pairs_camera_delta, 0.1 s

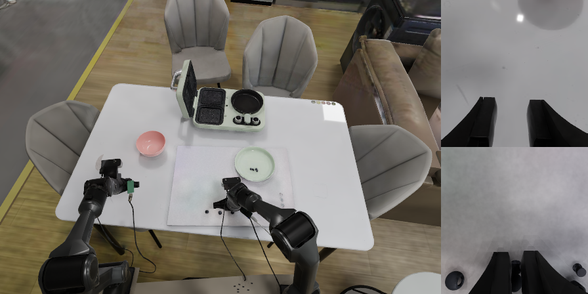R 49 243 1052, -5 41 91, 99 -6 8, 7. L -364 139 963, -7 10 99, 100 -5 7, 24. Camera 1029, 3 -56 -83

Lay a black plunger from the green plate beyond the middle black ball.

R: position x=+0 y=+0 z=+4 rotation rx=-0.1 ry=-0.1 rz=-0.3 grip=-4 | L: position x=+0 y=+0 z=+0 grip=-1
